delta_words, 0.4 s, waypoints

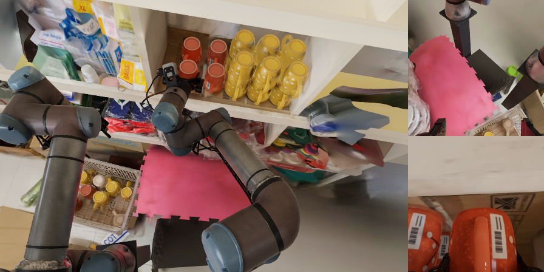R -10 868 571, 21 49 85, -97 0 24, 72. L -303 875 276, 36 88 -29, -63 0 -78, 87. Camera 937, 5 94 34, 100 -6 0

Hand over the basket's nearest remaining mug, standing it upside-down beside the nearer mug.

R down 13 close 40 L left 1 tipaway 0 open 1
